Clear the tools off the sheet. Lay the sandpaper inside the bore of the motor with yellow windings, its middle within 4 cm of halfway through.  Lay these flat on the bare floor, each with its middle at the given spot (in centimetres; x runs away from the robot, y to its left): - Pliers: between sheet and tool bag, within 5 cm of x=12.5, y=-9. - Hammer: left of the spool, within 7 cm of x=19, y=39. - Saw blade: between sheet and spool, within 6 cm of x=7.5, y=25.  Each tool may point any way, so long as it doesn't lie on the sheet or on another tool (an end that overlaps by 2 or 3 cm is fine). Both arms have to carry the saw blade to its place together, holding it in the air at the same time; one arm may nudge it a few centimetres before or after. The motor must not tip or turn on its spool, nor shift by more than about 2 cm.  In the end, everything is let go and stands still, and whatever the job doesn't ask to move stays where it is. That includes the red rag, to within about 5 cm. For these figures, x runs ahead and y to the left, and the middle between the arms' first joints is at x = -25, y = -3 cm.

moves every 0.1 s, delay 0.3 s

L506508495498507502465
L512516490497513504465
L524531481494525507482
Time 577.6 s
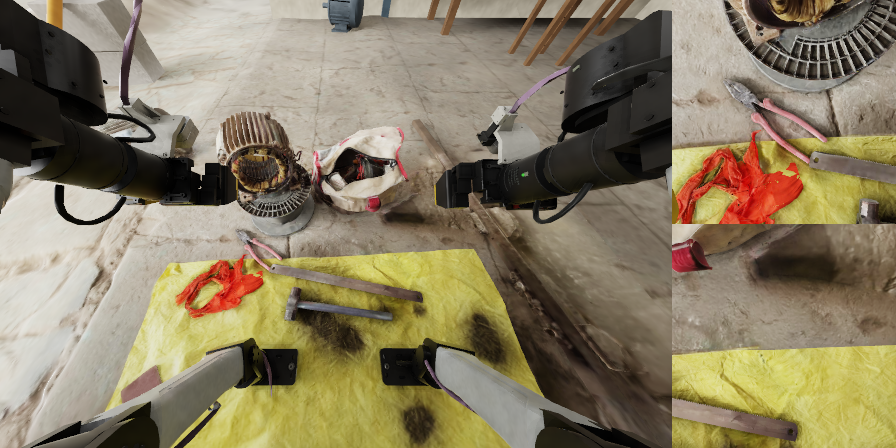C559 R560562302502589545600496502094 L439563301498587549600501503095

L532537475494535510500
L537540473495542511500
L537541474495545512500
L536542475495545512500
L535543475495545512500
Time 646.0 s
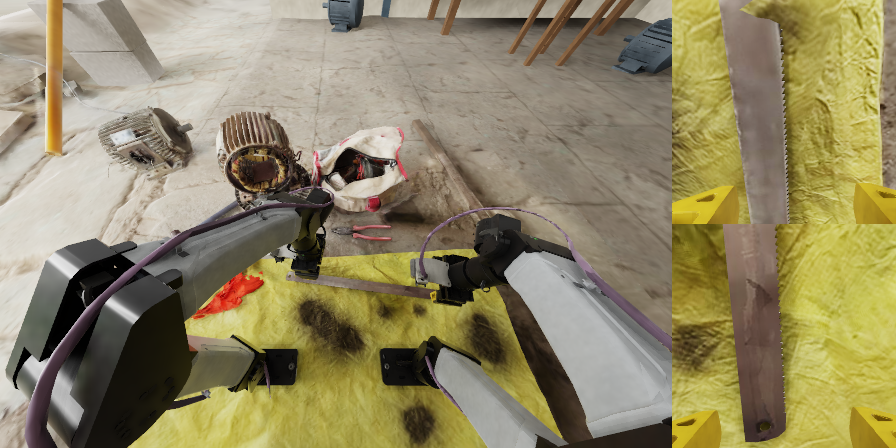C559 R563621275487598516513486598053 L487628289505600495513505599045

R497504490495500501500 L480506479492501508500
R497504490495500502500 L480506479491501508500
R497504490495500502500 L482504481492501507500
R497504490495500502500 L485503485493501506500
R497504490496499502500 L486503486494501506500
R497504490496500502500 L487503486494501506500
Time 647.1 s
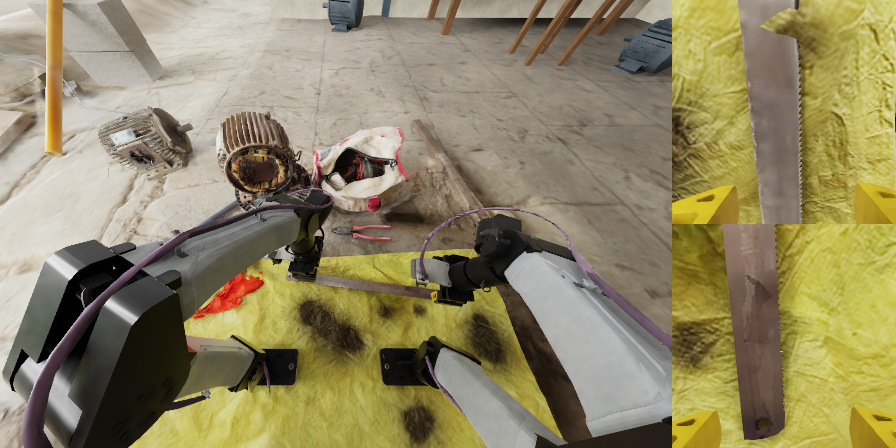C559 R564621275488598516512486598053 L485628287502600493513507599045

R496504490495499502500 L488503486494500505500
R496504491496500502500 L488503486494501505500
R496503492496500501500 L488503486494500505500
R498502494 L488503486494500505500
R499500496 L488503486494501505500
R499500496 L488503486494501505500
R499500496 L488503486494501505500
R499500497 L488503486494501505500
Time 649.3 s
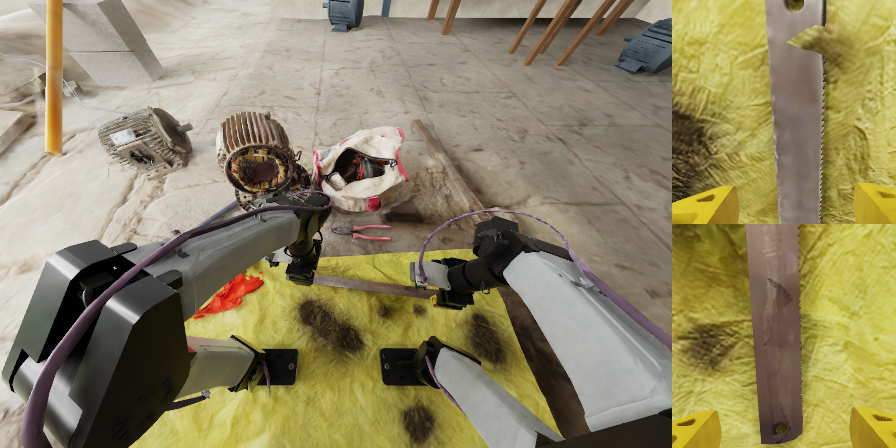C559 R563622273487598511512490599053 L483629284499599489513511598046

R504520508505502498500 L498523504
R504520507504502499500 L498524503
R504518507504502499500 L498522503
R505514509505501498500 L500519504
R504512508505501498500 L499517504
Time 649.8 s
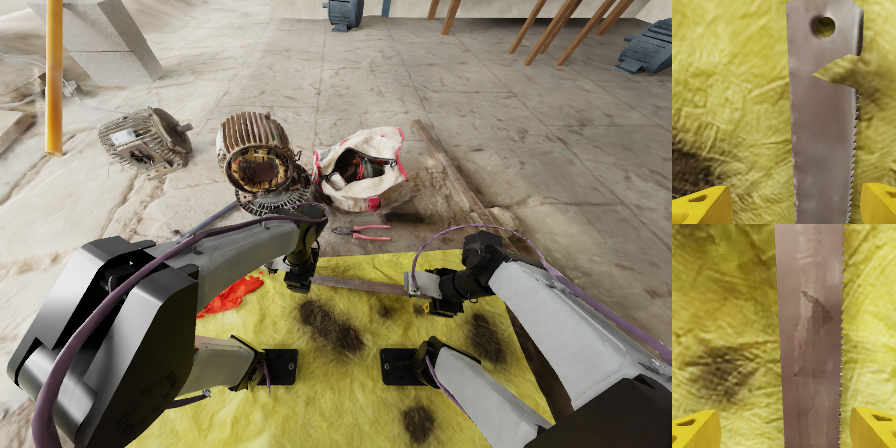C559 R561631269485599508513494599053 L480636281498599487514513598051

R503509508504501499500 L499514503
R503508507503501499500 L499513502
R503509507503501499500 L499513501
R503511506503501499500 L499514500
R502513506 L499515500
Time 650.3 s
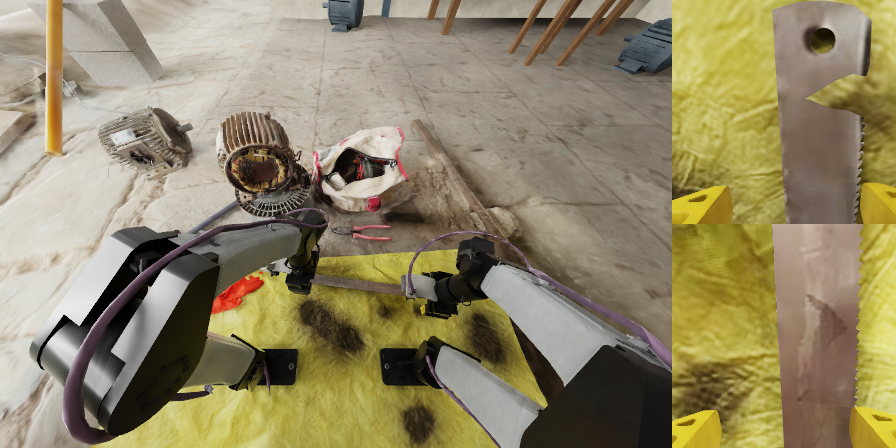C559 R561637270486599509513492599053 L480641282498599488514512598051

R502513505 L499512500
R503512506503501499500 L499512500
R503512506503501499500 L499512500
R503512506503501499500 L499512500
R503512506503501499500 L499512500
R503512506503501499500 L499512500
R503512506503501499500 L499512500
R503512506503501499500 L499512500
R503512506503501499500 L499506502
R503512506503500499500 L499500504
R503512506503500499500 L500498508
R503512506503500498500 L501497511
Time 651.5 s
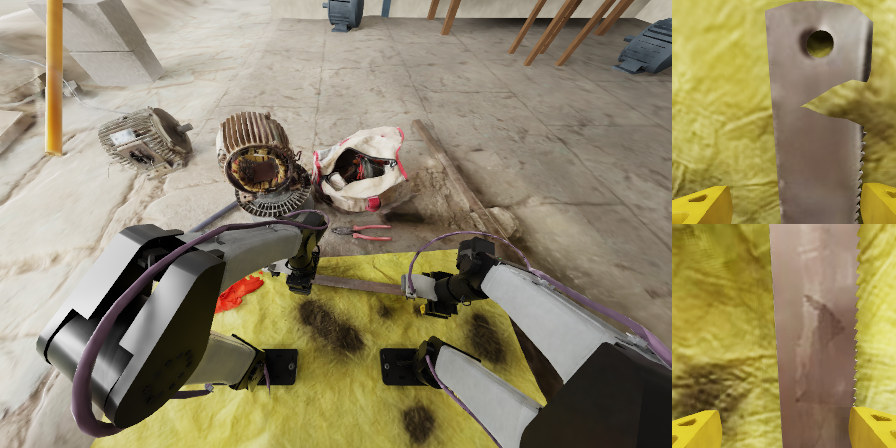C559 R561637270485598510514492599052 L480643282498599488515512598051

R503512506503500498500 L500501509
R503512506503500498500 L499507504
R503512506503501498500 L498510500497501502500
R503512506503501498500 L498511501
R504512506503501498500 L499512502
R504512506503501498500 L499512503
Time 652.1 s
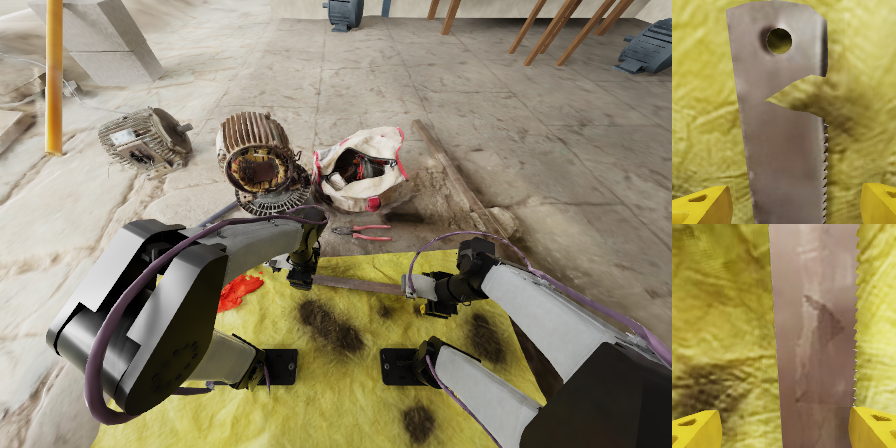C559 R561637270485598510514492599052 L481642285499599489515511598051

R504512506503501498500 L499512502
R503512506503501498500 L499512503
R503512506503501498500 L499512502
R504512506503501498500 L499512503
R504512506503501498500 L499512503
R504512506503501498500 L499512503
R503512506503501498500 L499512503
R503512506503501498500 L499512503
R504506507503501498500 L499512502
R504499509503501498500 L499512503
R504498512503501498500 L499512503
R505497514 L499512503
R505501515503501498500 L499512502
R505504515504500498500 L499512502
R505506514504500498500 L499512502
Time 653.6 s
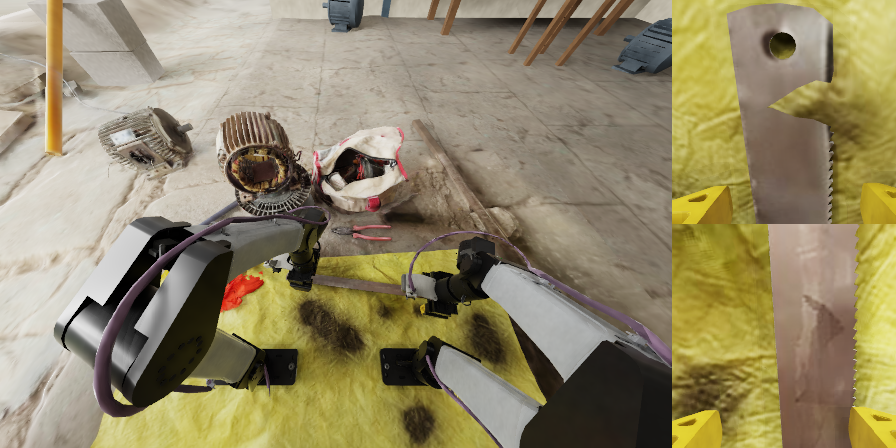C559 R561637270485598509514493599052 L481643284498599488515512598051

R505509513504500498500 L499512502
R505512513505500498500 L499512503
R505514513505500497500 L499512503
R505513514506500497500 L499512502
R505513514506500497500 L499512502
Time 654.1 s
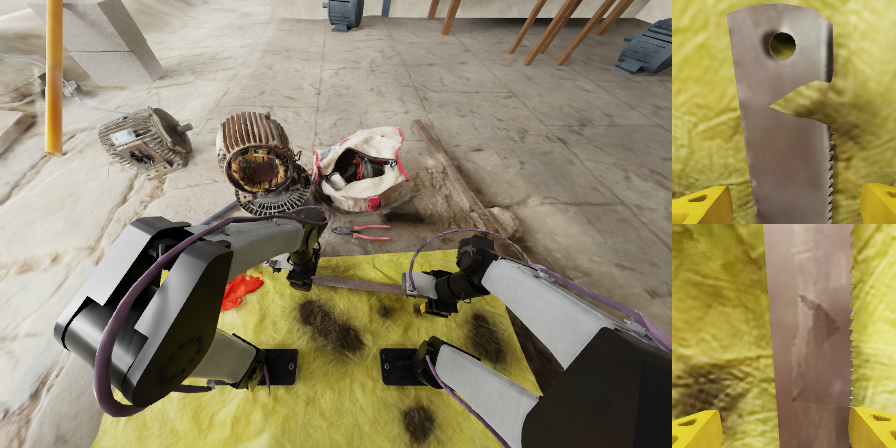C559 R561636270484598507515495599052 L481643284498599488515512598051

R505512514506500497500 L499512503
R505512514506500497500 L499512503
R505512514506500497500 L499512502
R505513514506500497500 L499512502
R505512514506500497500 L499512502
R505512514506500497500 L499512503
R504501513506500497500 L499512502
R504489512506500497500 L499512503
R504490511506500497500 L499512502
R504492512505500497500 L499512502
R503497511504500498500 L499512502
R503501510504500498500 L499512503
R503502510504500498500 L499512502
R502504509503500499500 L499512502
R501507507 L499512503
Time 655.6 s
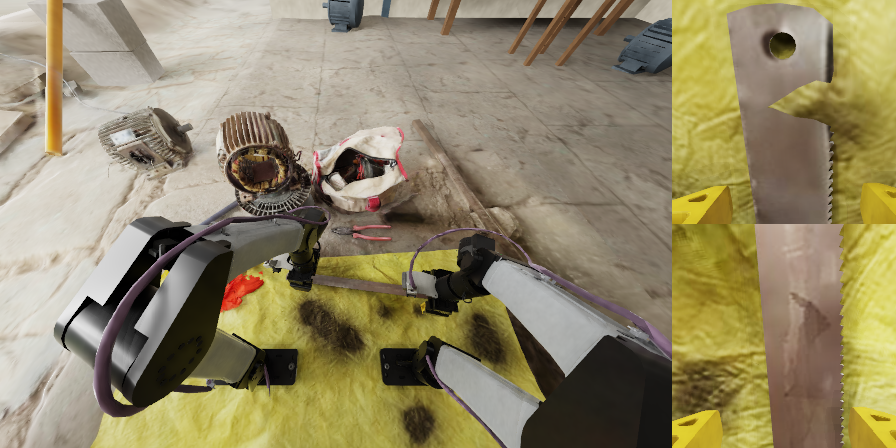C559 R562636271485598509515493599052 L481643284498599488515512598051

R501507505 L499512503
R500508505 L499512502
R501508505 L499512503
R501506505 L499512503
R500504505 L499512503
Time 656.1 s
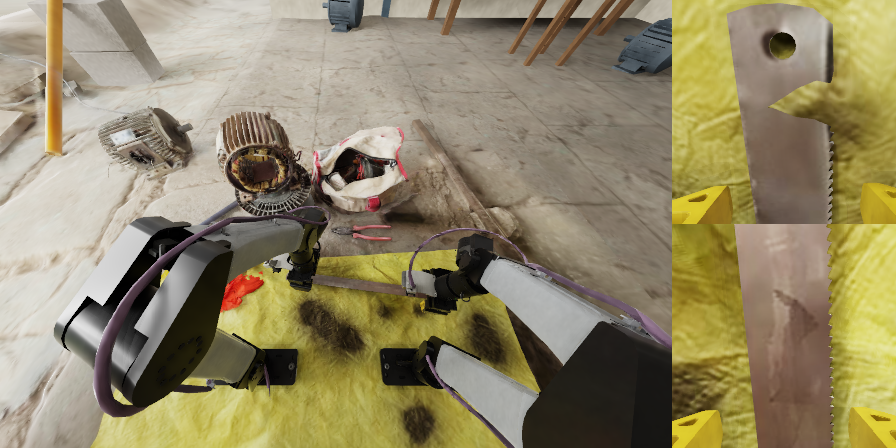C559 R562638272486598510515492599052 L481643284498599488515512598051

R500504505 L499512502
R500504505 L499512503
R500504505 L499512502
R500504505 L499512502
R500504505 L499512503
R500504505 L499512502
R500504505 L499512502
R500504505503500499460 L499512503500500500460
R500504505503500499460 L499512503500500500460
R501504506503499499466 L498511499498500501467
R501504506503499499471 L498511498498500501470
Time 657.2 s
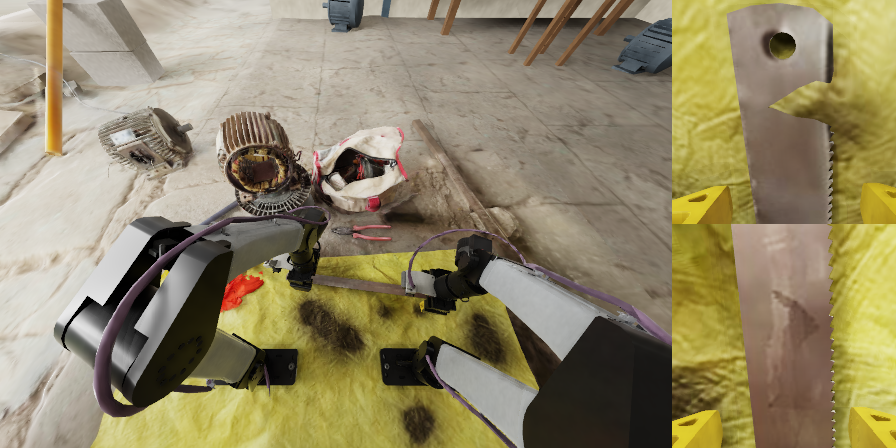C559 R562638272486598510515492599043 L481643285498599488515512598042

R501504506503499499470 L498511498498500501470
R501504506503499499470 L498511498498500501470
R501504506 L498511497
R501504506 L498511497
R501504506 L498510498
R501504506 L498510498
R501504506 L498510498
R501504506 L498510497
R501504506 L498510497
R501504506 L498510498
R500494504 L497500496
R498484503503499499490 L495489494
R486478507503497499490 L482482491498497501490
R474473512503494499490 L469476488499494501490
R472475515504493500490 L466476487499493502490
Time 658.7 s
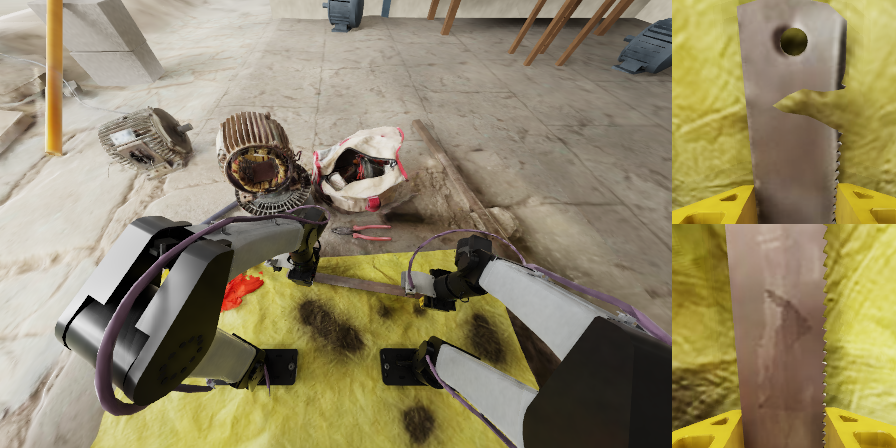C559 R562638272486598510515492599030 L481643285499599489516511598030

R469479514503493500490 L464478486498493502490
R467481513503494500490 L462481486498494502490
R466482514503494500490 L462483487498494501490
R465482514504494499490 L461483488499494501490
R463483513504495499490 L460484490499495501490
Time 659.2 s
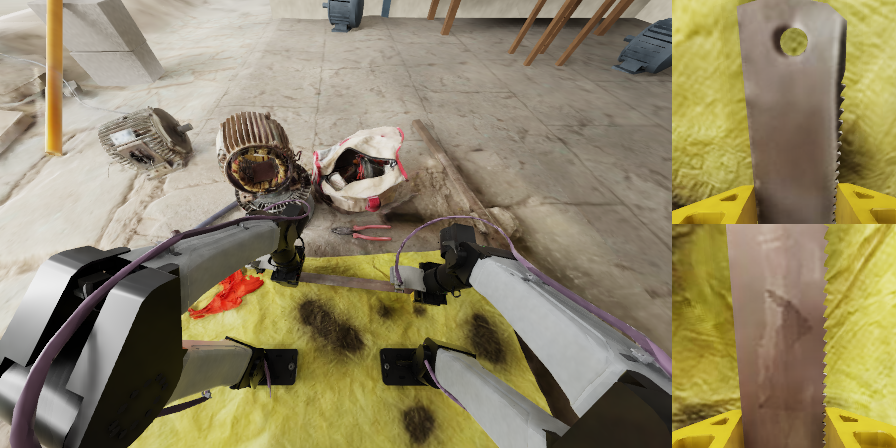C559 R552631274485598510509491599030 L470636283500600490509510599030

R464485512504496499490 L461486490499496501490
R463488511504497499490 L460488492499496500490
R461491510504497499490 L458491493499497500490
R461492511504498499490 L458492494
R459493512504499499490 L457492498
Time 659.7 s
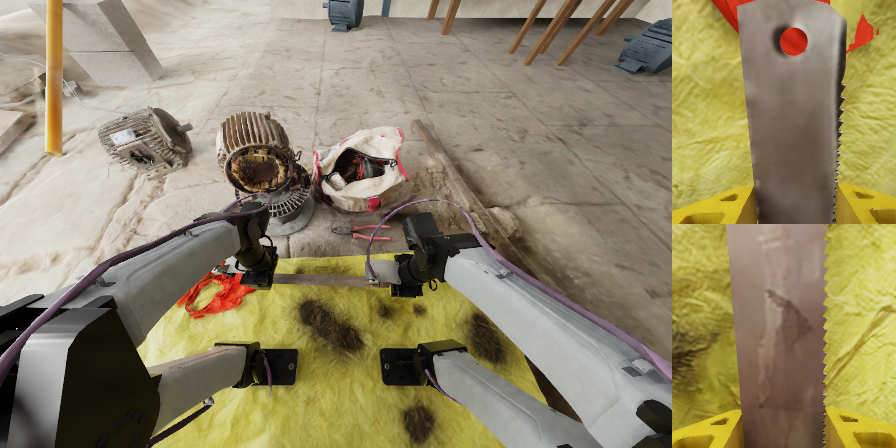C559 R537627277484598510502491600030 L455631281500600491503509600030

R458494512505499499490 L456492502
R458495512505501499490 L456492505
R457497511505501499490 L456493506
R457497511505501499490 L455493506
R458497511506501499490 L456493507
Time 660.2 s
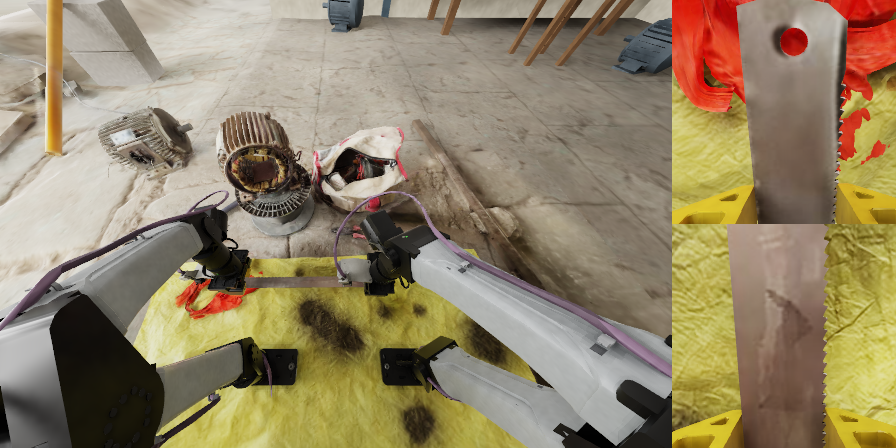C559 R520625278484598508498492600030 L438630278501599489499511599030

R458498515506502499490 L457494511
R458499519506502499490 L457496515
R463500520506501499490 L461496515
R467502527505501499490 L465498522
R470504533505501499490 L468499528
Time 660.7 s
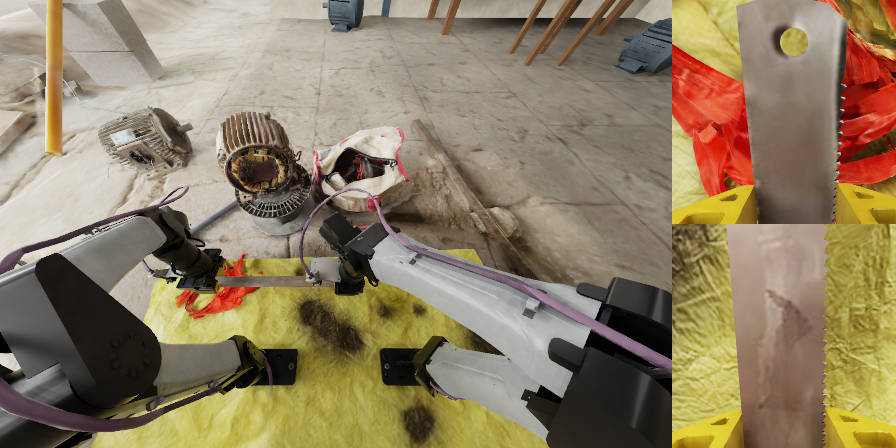C559 R502626278484598507498492600030 L420630278501599489499511599030

R477503531505501498490 L475499526
R482505534505501498490 L480500529
R486506538505500498490 L484500532
R486507546505500498490 L485501540
R489509549504500498490 L487503543
